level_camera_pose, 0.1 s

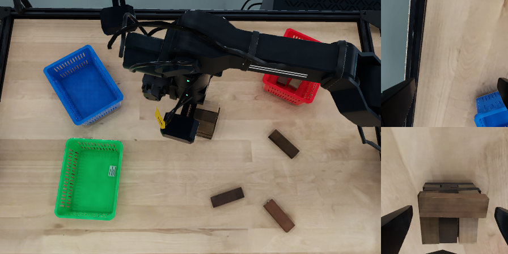R 18 629 233, 1 100 0, 28 0 96, 79. L -132 596 430, 2 100 1, 19 1 -98, 79. Camera 708, 3 96 29, 100 -3 0
R504657308501600500528500596079 L467649357502600501519501402079

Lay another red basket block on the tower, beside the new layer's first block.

R504656308500600500528500596080 L467649357501600501519501402080
